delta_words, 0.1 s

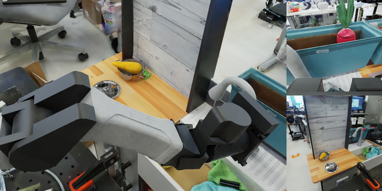R 264 536 367, 84 32 44, 45 4 -89, 11. Camera 626, 0 71 71, 100 0 0

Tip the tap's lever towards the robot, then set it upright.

R close 6
